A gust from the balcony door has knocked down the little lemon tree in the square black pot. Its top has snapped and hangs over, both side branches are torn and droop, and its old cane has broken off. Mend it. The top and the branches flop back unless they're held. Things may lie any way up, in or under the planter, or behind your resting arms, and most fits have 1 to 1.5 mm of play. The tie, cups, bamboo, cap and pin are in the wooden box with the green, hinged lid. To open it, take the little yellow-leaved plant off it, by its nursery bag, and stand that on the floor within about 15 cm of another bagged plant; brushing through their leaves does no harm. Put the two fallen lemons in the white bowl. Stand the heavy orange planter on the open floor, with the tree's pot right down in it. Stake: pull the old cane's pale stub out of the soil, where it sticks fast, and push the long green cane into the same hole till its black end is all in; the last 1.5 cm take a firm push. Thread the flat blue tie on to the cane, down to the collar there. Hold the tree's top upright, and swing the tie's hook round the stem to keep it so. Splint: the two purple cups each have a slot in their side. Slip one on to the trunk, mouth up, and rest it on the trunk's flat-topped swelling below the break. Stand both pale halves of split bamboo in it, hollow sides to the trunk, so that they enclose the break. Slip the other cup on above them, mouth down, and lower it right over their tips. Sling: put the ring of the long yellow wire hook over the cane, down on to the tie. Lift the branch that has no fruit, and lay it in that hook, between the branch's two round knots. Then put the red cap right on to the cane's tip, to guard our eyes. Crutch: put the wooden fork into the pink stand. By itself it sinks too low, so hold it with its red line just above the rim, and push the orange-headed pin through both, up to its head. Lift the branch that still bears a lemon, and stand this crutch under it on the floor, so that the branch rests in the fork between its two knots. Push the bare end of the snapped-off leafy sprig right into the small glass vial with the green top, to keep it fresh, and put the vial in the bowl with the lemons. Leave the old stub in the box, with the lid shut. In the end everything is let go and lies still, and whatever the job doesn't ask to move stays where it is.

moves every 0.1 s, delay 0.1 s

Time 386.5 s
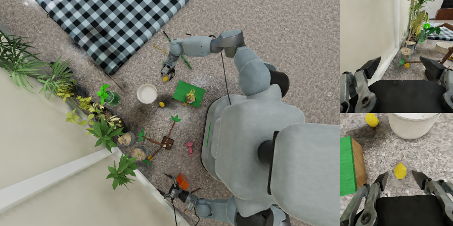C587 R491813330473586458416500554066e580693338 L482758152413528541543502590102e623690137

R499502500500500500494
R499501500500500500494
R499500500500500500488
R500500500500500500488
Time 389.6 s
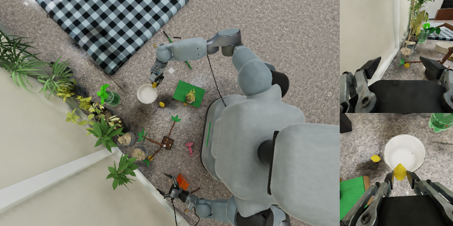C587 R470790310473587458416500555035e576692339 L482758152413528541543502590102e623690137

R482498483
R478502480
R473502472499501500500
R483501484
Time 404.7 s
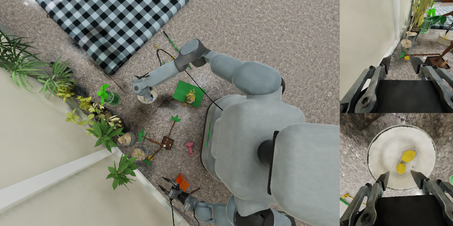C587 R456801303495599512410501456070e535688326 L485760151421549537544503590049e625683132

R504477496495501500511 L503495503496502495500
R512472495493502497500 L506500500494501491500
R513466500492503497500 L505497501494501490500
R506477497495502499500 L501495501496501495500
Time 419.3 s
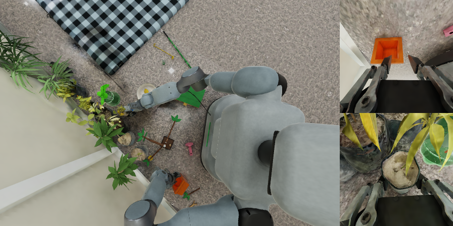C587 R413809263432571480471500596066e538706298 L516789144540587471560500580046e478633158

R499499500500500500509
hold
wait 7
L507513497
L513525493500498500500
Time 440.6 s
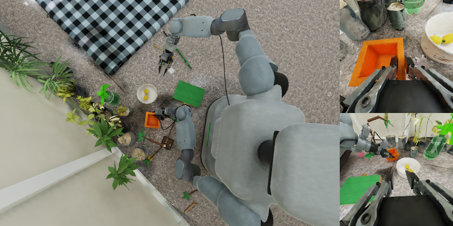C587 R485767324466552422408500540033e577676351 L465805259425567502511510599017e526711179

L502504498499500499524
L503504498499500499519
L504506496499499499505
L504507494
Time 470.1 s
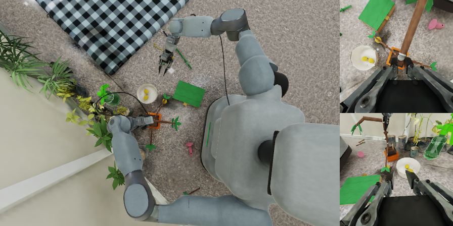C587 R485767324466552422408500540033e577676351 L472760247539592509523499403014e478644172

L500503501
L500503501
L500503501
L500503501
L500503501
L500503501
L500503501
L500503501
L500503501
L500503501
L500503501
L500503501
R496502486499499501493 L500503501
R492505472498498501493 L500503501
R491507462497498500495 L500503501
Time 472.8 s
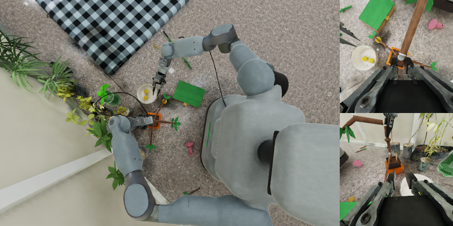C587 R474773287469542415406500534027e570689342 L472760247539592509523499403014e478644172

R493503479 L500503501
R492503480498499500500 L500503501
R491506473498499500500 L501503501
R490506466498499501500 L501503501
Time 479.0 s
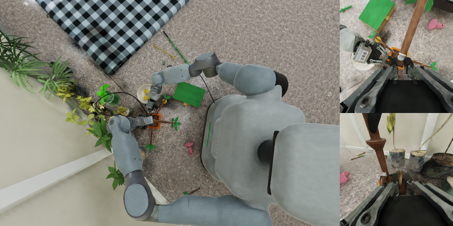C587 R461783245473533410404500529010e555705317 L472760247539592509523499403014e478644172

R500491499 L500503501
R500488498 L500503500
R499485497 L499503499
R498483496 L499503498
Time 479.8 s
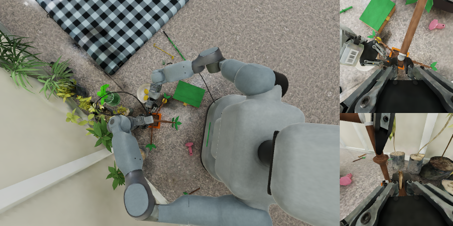C587 R461774246473534410404501529010e559703322 L473760248539592509523500403014e478644172

R500483498 L498502498
R500493498 L499502498
R500498499 L499502498
L499502498
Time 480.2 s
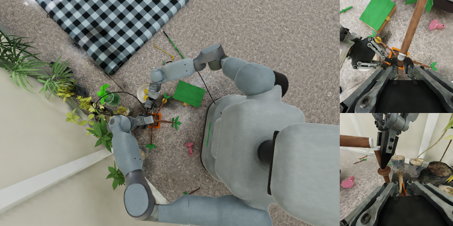C587 R461768245473533410404500528010e561702325 L473760248539592509523500403014e478644172

L499502498
L499502498
L499502498
L499502498
L499502498
L499502498
L499502498
L499502498
L499502498
L499501499
L500501500
L500501500500500500517
L500501500500500500517
L500501500500500500514
hold
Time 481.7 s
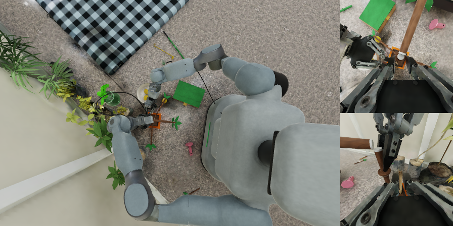C587 R461768245473533410404500529010e561702325 L472760248539592509523500403028e478644172

hold
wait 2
R500485500 L495486499
R501471500 L489472498
R500477499 L487471499
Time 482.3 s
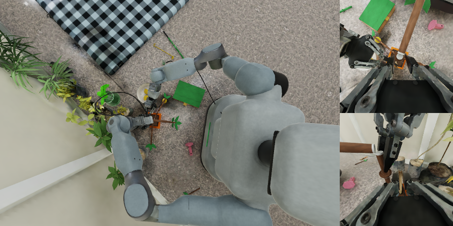C587 R461765246473533410404501529010e562701327 L472758247539592508523499403030e478643172

R501491498 L491481501
L497488500
L497490500
L496490500
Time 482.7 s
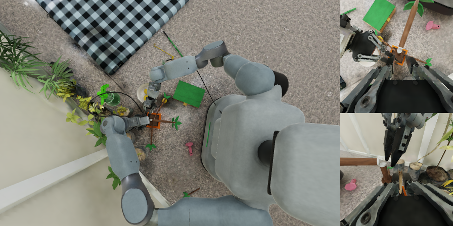C587 R461761245473533410404500529010e563700329 L468751247539592509523499403030e478639171

L497491500
L497490501
L497490500
L498493501
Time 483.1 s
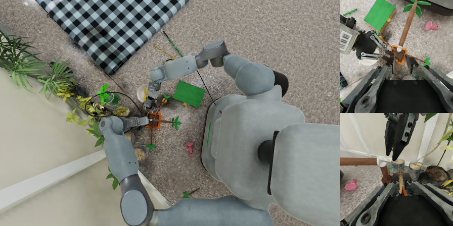C587 R461761245473533410404500529010e563700329 L467748246539592509523499403030e478638170

L499496501
L500498501
L500498501
L500498501
L500498501
L500498501
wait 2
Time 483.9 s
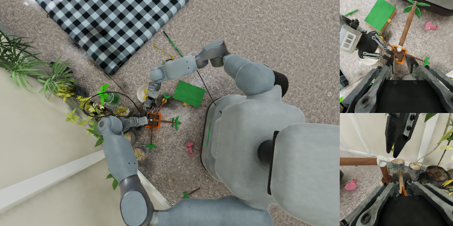C587 R461761245473533410404500529010e564700329 L467747246539592509523500403030e478637170

hold
hold
R502497508 L508509491500495498471
R505493516501500500491 L515518482499491497471
R505490521 L521525475498489495482
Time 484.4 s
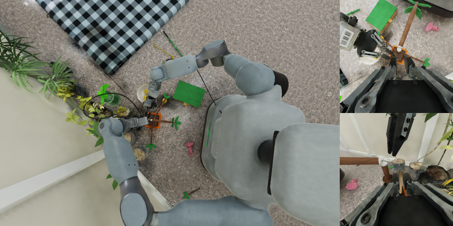C587 R462760247473533410404500528010e564699330 L468748245539591511528500404009e478638167

R503491515 L518519483499493496500
R504496514504501501491 L519519484499493497500
R506498516507501501491 L521521484500490497500
R507497518508501502491 L526526478499489495500
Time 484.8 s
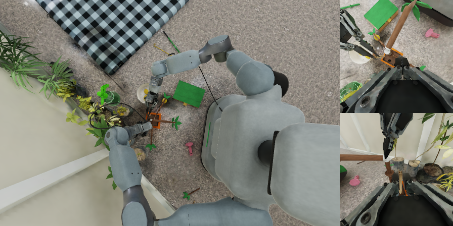C587 R465758254473537411404499529010e568696335 L474756238541590516541498409000e479641158

R504497511505501502491 L520518484499493496500
R506498513506501501491 L522517489500493498500
R508500519509502501491 L525520491501491498500
R509499524511502502491 L533525485500490497500
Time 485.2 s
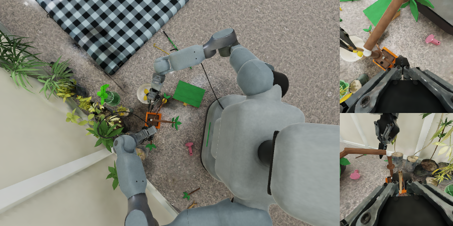C587 R468758261470546416405494531010e573691340 L481763233542588522553496415000e481644150

R507499514507501502491 L524517490500493498500
R506499514507501501491 L524516491501494498500
R508500519510502501491 L526520492501491498500
R509499524512502502491 L533525487500489497500e509510482
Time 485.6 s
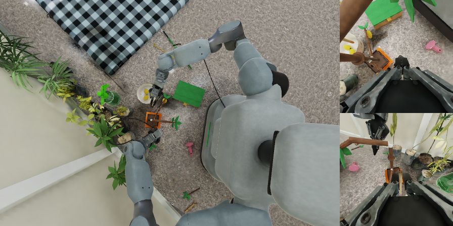C587 R471759269468556424406489532010e578685345 L490770229541587529563496422000e484648142

R507498514507501502491 L526517492500493497500e505506490
R507500513507501502491 L525516491500494498500
R508503519510502501491 L525520492501490499500
R510503523511502501491 L534524486501490497500
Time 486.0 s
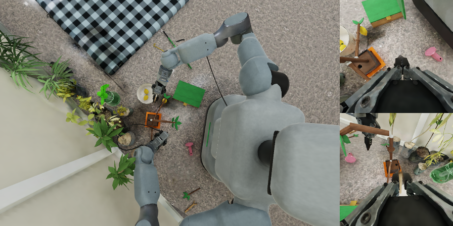C587 R475760277465565433407483532010e583678350 L498778227538586535573496431000e487652136

R506501514507501502491 L526517490501494497500
R507504514508501501491e509493503 L524516492500493498500
R508507520510502501491 L526520492501490498500
R508506523511502502491 L535523489501489497500
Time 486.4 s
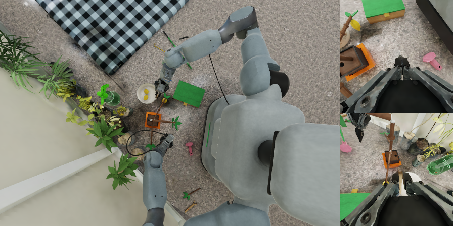C587 R478762285463574443408478532010e586673352 L507785223535584541581495441000e491657130

R506504515507501501491 L526517491500493498500
R508509516508501501491 L523513496501494498500
R510516524512502502491 L521515499502492499500
R512516523512502501491 L524515496501493498500e508511495
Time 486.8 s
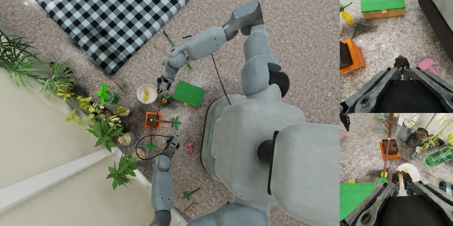C587 R481766294459580456409471531010e589669354 L516792221531583547587495451000e496662125

R512518519510502501491 L521512503502494499500e506511499
R511522521511502501491 L517510510503494501500
R514526523512502500491 L521510512503494501500
R512525522511501501491 L520508521504493501500
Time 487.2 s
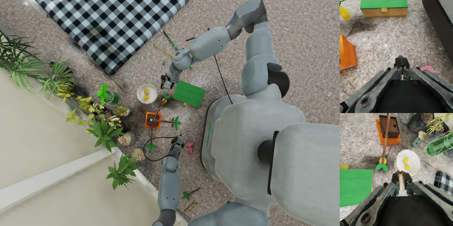C587 R486775304457586471411465528010e592666355 L522797223525581553592497460000e499667124

R512526522511501501491 L518507529505492502500
R512528523511502501491 L518506533506492503500
R508517512506502500491 L514504519504496501500
R508517512506502500491 L511504520503495499500
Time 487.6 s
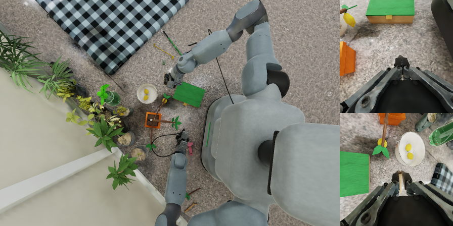C587 R490784313455588486412459524010e593668354 L527800233516578560596503471000e503676126

R507521519509502501491 L504505530503490500500
R513527521510502500491 L509506537504489500500
R508518514507501500491 L509505524502494500500
R507517513506501501491e505511493 L506505523501493499500e503515516
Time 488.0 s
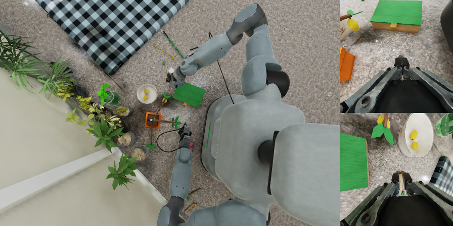C587 R493792320454589498413456521010e594671353 L529801245508575565598504482000e505684131

R506519517508502502491e506514492 L501506531502489498500
R511523520509503500491 L506506537503489498500
R506515513506501500491 L504505522502493499500
R503510506 L504505522501493498500
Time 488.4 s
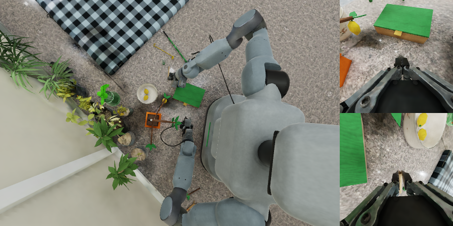C587 R496799326453588508414452518010e595675350 L530803257501573568600503496000e508691138

R500508504502500501491 L501506526501491498500
R500507503 L505503529502492498500
R501507502 L503505520502493499500
R501505503501501500491e504507495 L502505515501494500500
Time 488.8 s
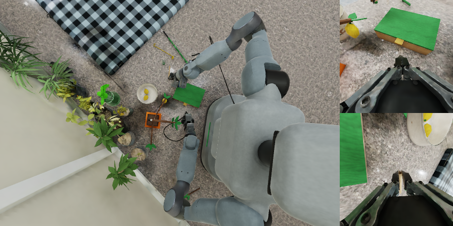C587 R497802328453587510414452517010e595677349 L530804267494572570600500508000e512697143

R500507501e504510493 L503503508
R499509500 L503500503
R499509502
R498508502
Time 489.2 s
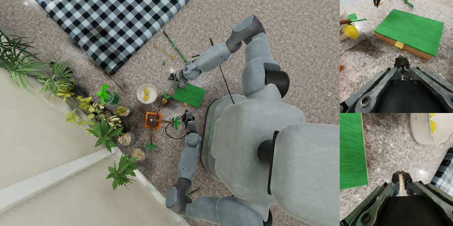C587 R498806328453588511414452517010e596680347 L531805269492571570599500512000e514700146

R498507501
R498504500
R498504500
R497505500
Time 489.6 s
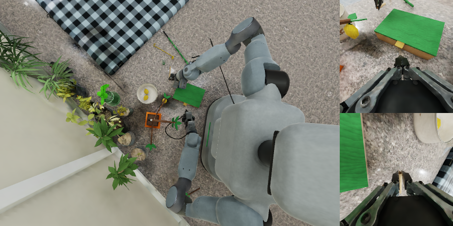C587 R498808328453588512414452518010e596682346 L530805269491571570599501512000e514700146

R498504500
R498501500e503505496
R497500500e503504497
hold
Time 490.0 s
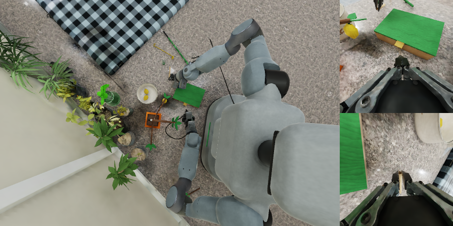C587 R497809328453587512414452517010e596683345 L531805269491571570599500512000e514700146

hold
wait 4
R500500500500500500516
R500500500500500500516
R500500500500500500513
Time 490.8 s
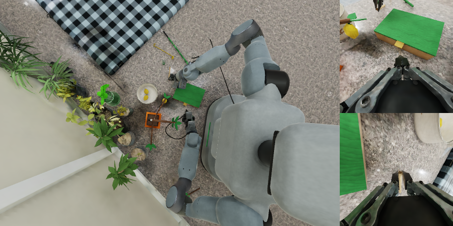C587 R497809328453587512414451517016e597683345 L531805269491571570599500512000e514700146

hold
hold
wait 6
R506488498
R512476497
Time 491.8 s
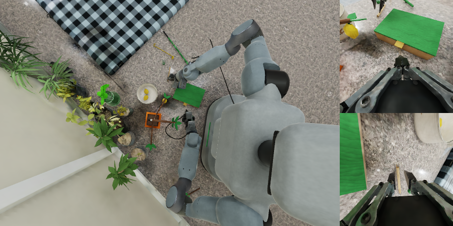C587 R498809328453587512414451517024e597683345 L531805269491571570599500512000e514700146

R510479499501499500500
R505488500
R504494503501498499500
R503495507501498499500
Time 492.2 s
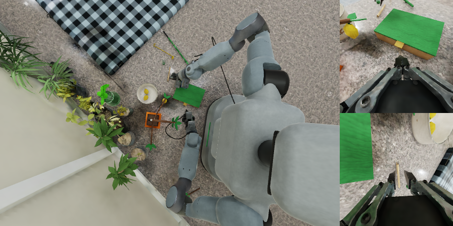C587 R501802328453588512414452516024e599677348 L531805269491571570599500512000e514700146

R505497519503494497516
R507499530506490494516e497487508
R507500539508489493511e496487508
R506500538507490494500
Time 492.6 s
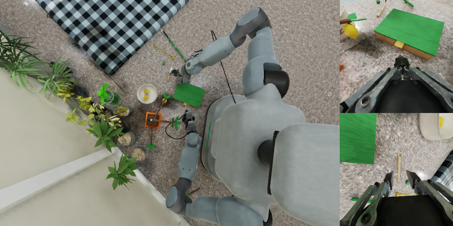C587 R504802336458590512410457503038e598672351 L531805269491571570599500512000e514700146

R504499532506492495500
R506501531505492494500
R507501533506490494500
R506500532506492495500
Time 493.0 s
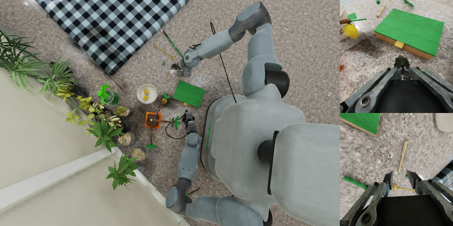C587 R506802349463592513407465487039e596668353 L531805269491571570599500512000e514700146

R507500530506492495500
R507500534506490494500
R507500532506492494500
R506500532506493495500
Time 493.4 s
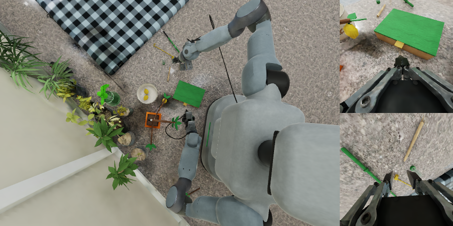C587 R509802361469594517408474472039e594665355 L531805269491571570599500512000e514700146

R507501532506490494500
R507500532506492494500
R506499532506492495500
R507500534506490494500
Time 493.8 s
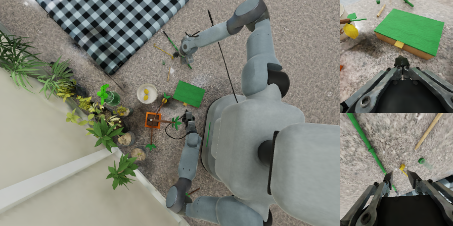C587 R511802373474594521410484458039e592664356 L531805269491571570599500512000e514700146

R506500531505493495500
R505499532506493495500
R506501533506490494500
R505501528505492495500
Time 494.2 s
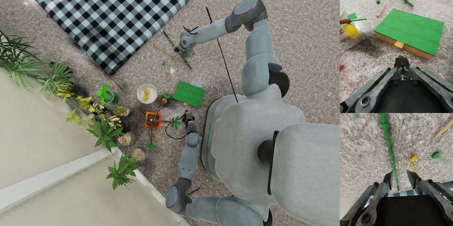C587 R514803386479594525416496446039e590664356 L531805269491571570599500512000e514700146

R503500515502497498500 L499510511
R500500503 L498520523
L497521523
L495519514
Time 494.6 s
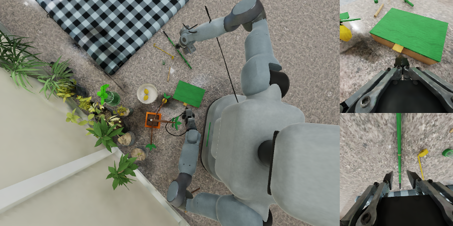C587 R515803391481594527419500442039e589664356 L531809276492571570599500511000e515703152

L495517510
L497510506
L497504502
L498500500
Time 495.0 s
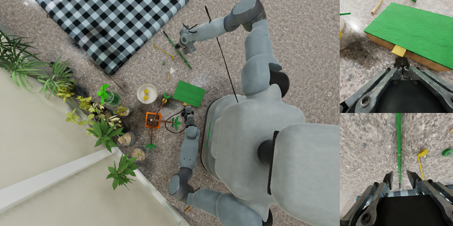C587 R515803391481594527419500442039e589664356 L530814280492571570599500512000e517705157

hold
L499484500
L498470498e494492482
L497475501e496494485
